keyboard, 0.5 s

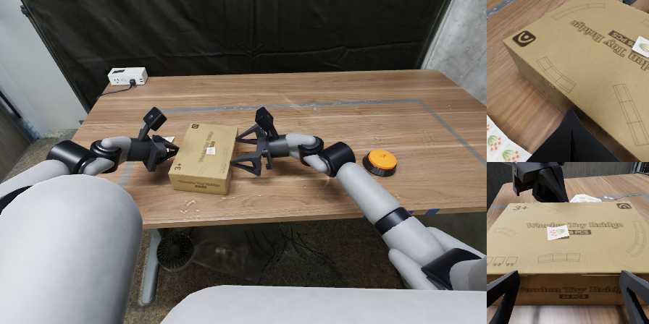R -17 439 461, -96 25 12, 13 0 99, 89. L -182 455 477, 68 52 52, 60 2 -80, 0. Base. Camera 507, 0 72 69, 100 0 0

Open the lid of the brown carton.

R> d4 r10 w1 k1 l1 L> f1
